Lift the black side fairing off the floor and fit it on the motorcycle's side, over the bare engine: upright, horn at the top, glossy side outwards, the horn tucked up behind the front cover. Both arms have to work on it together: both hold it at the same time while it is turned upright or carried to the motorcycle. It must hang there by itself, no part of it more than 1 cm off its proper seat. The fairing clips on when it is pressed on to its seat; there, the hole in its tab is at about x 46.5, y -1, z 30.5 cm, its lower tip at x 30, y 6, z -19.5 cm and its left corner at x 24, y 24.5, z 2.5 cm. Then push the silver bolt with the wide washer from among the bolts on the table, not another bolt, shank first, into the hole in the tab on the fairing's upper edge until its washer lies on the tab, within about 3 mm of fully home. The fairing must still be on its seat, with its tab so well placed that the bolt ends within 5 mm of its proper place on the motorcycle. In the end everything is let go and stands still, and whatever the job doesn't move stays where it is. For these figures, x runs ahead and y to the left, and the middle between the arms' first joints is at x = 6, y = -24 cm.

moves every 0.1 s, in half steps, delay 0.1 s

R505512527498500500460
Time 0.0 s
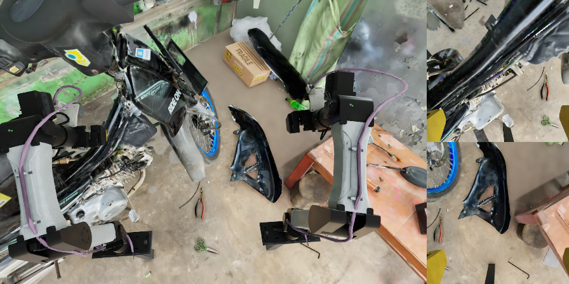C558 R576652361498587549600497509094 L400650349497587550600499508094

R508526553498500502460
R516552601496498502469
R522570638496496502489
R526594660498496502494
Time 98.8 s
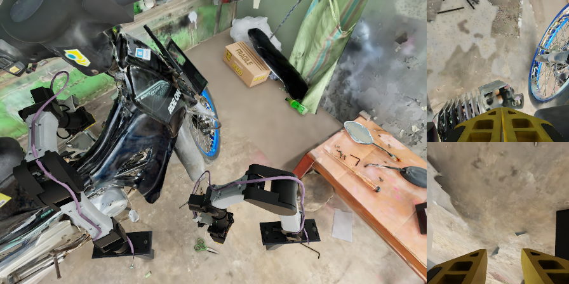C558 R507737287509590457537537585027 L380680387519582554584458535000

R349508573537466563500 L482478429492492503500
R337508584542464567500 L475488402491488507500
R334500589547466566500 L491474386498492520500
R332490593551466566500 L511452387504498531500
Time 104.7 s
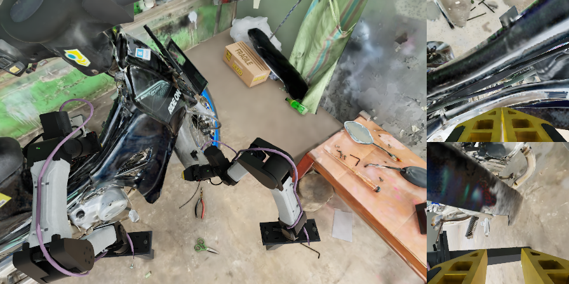C558 R467722349409542502540585535027 L399666353494581559594485530000

R519332609457526559500 L574456535513518477500
R516318609467522563500 L577466533509520477500
R507314591477512560500 L575478531505518476500
R502320571483506556500 L571488528501518478500
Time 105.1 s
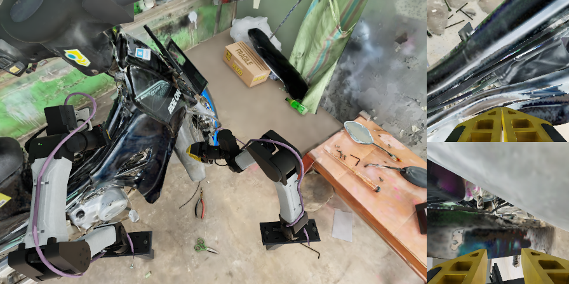C558 R472705368403521514522597505027 L409660357506577563595476521000

R495344544490498547500 L559492525500514482500
R493368525495496540500 L548492522500512486500
R495406507501494526500 L534490518501508488500
R498434498504494517500 L522486517503506490500
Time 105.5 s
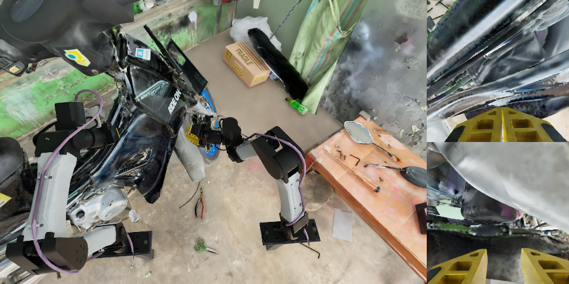C558 R471688378401502517502600496027 L417661359515578561594470515000

R501454494507496511500 L516484514503504492500
R500458496509498509500 L514484514505504495500
R500458496511498509500 L513486514505502495500
R502460496511498507500 L513488512503502494500
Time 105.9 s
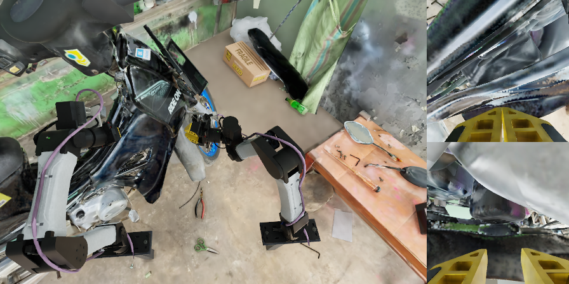C558 R471686378401500516499600493027 L417661360517578561594468514000

R502462496511498507500 L513488512
R500468498509498505500 L509492509
R500472500507500505500 L505496505
R500482500
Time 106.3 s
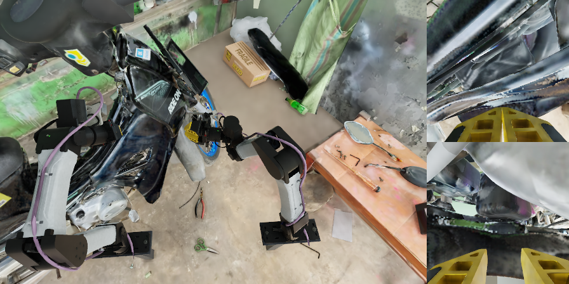C558 R471683377401497515496600497027 L419660361519577561593466513000

R502494500
R500504500
R500508500
R500508500
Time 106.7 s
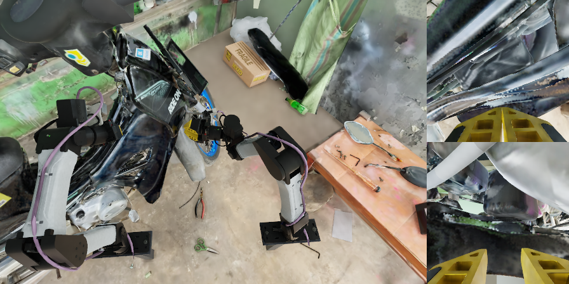C558 R471680377401495514495600499027 L419660361520577561593466513000

R500508500
R500508500
R500508500
R500506500
R500506500
R500508500
R500506500
R500506500
R500506500
R500506498
R500506500
R518514516499506490500 L494496499502500502530
R536522532502512480500 L492494497502500502530
R571516561510524465500 L485488494502498504520
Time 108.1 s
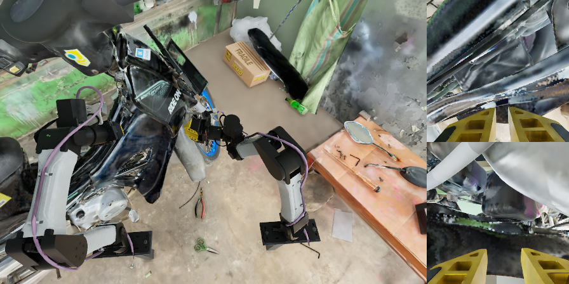C558 R472682378401497516497600498027 L419659361519576562593466513019

R595500580521534454500 L479484491501496506500
R619478588531538445500 L471484487501496510500
R628466592535542438500 L466488482499496512500
R639464583532540431500 L461494475494498515500
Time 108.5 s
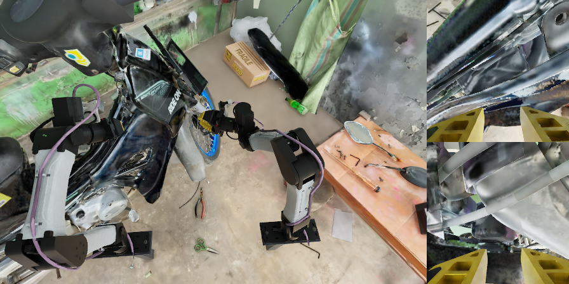C558 R488679391407514533517598506027 L418656362518575564594467513029

R647472570527538425500 L461494473492498517500
R658480545519534420500 L461496471490500519500
R664486525514532415500 L461500469488502521500
R668486493506526414500 L461506469486502520500
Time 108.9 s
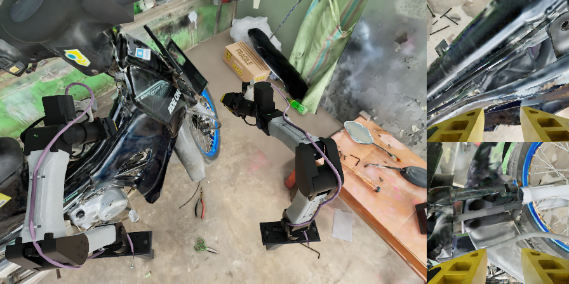C558 R511670404425534556549586514027 L413653360513575564595473513029

R668480471502520414500 L462508467484504520500
R666478441496514415500 L464508468484504518500
R662476422490508416500 L464506466484504518500
R651478397483502418500 L466508464482504518500
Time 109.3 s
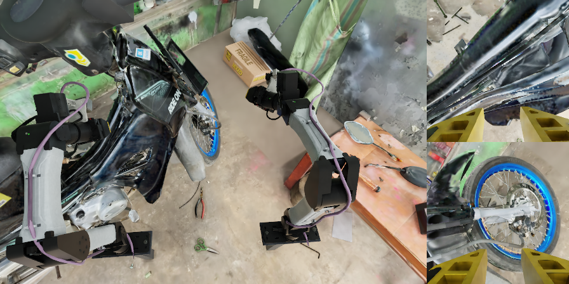C558 R538663402451555567580560509027 L408651357507578562597481513029

R643478382477498421500 L466508464482506518500
R629482362473494424500 L466508462482506518500
R620484349468492428500 L466508462482506518500
R598488348465488438500 L472508463482506516500
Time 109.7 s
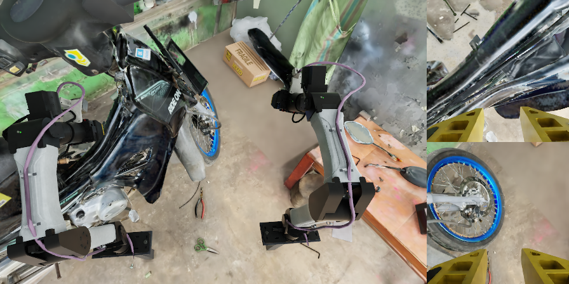C558 R560655387476572565596528504027 L404650354502581558599489511029

R584488353464488445500 L474508463482506516500
R559496378467488458500 L478512467482504512500
R542500400472488466500 L481512470485504510500
R524506434478490479500 L485512474487502507500
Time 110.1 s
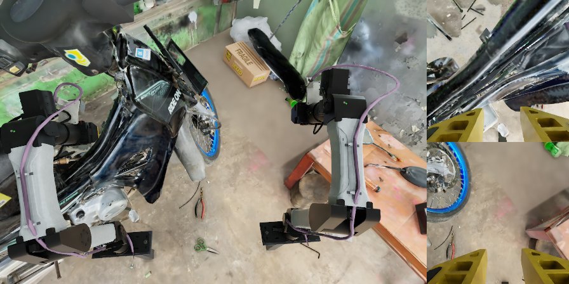C558 R573651368494583555600504505027 L401649352499584555600496508029

R513506461485494488500 L488512479489500505500
R507504479491496493500 L492512483490500503500
R503500488495498495500 L492512485492498503500
R503496492 L492510485492498501500
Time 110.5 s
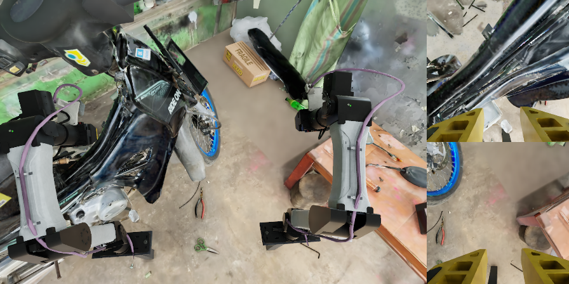C558 R575652362498587549600498508027 L401649351498585553600498507029

R503496494 L494510485492498501500
R500496496 L495508487494500501500
L497506492
L496504496
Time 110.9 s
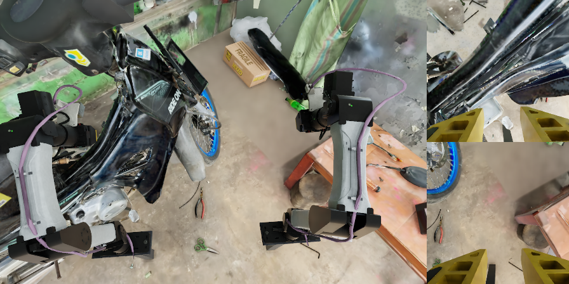C558 R575652361499587549600497509027 L400650349497586551600498508029

L498504498
hold
hold
hold
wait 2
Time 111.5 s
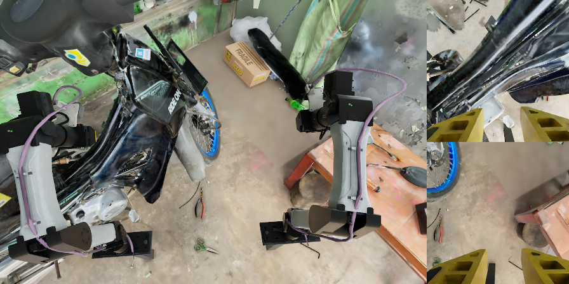C558 R575652361499588548600497509027 L400650349497586551600499508029

hold
hold
hold
hold
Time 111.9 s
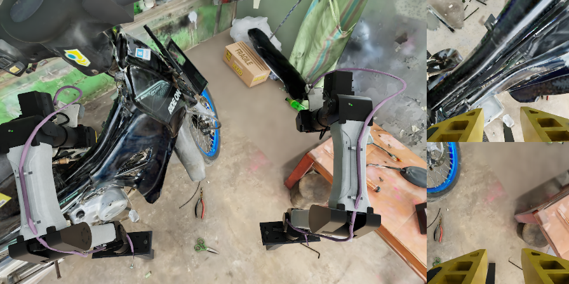C558 R575652361499588548600497509027 L400651349497587550600499508029

hold
L481480492510490503493
L462462483518480504493
L434430464533464512495
L417404450546454517500
L404386426554440524500
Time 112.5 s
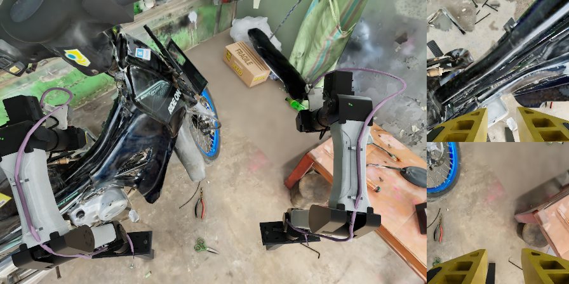C558 R575652361499588548600497509027 L393646345488582556598501519023

L400378412557432527500
L399386398551426528500
L400396388547422530500
L406416378539416529500
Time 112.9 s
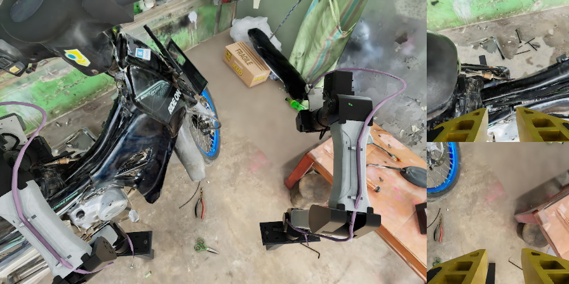C558 R575652361499588548600497509027 L377630327454562564583505556023

L413428369535412526500
L422452360530410522500
L427464350526406517500
L437482346521406511500
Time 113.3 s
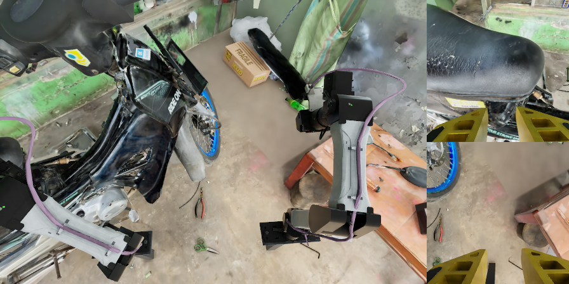C558 R575652361499588548600497509027 L363621300417545534538502592023

L450488341521406509500
L467502335522406505500
L482512331522408503500
L495526332524410499500
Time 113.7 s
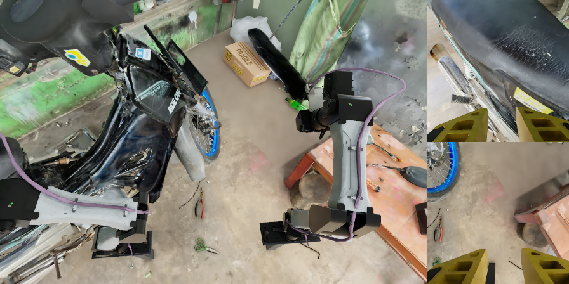C558 R575652361499588548600497509027 L358623275411544495491495600023

L501538333525414497500
L501558339529420491500
L503572339532426488500
L506588348536432486500
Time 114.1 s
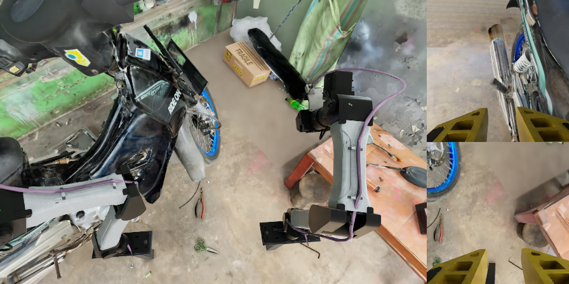C558 R575652361499588548600497509027 L360632248426553460445486582023

L511596356536438488500
L515608371536446488500
L516616379536450488500
L517626391536456488500
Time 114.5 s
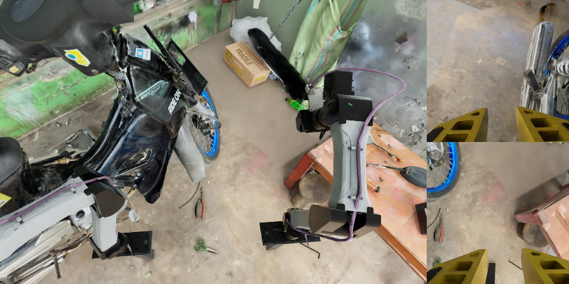C558 R575652361499588548600497509027 L363651225450572452419480555023

L518632399535460490500
L520644414535464490500
L521650424535466490500
L521656440535470490500
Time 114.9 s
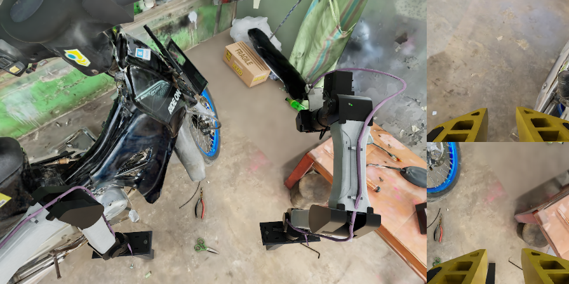C558 R575652361499588548600497509027 L368676210468586461407481532023

L522660448537472490500
L524664467537474492500
L525666479537476492500
L524668499537478492500
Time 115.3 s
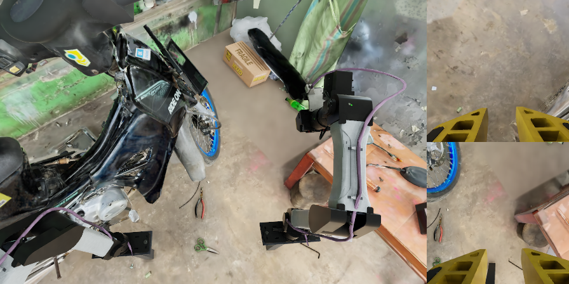C558 R575652361499588548600497509027 L374703204481596478402484514023

L523670509535480492500
L523670525535482494500
L524670537533484494500
L522666551531486494500
